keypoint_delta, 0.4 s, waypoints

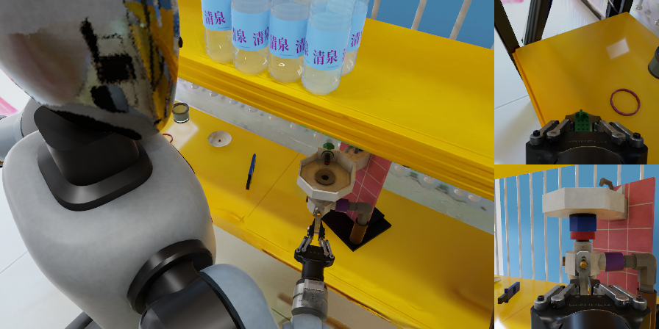R 178 793 575, 20 0 98, 98 0 -20, 14. L -351 854 938, -28 80 54, 89 0 46, 21. Camera 924, 0 71 70, 100 0 0

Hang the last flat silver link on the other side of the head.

R499507501509499498493499501 L500500500504500502496500498
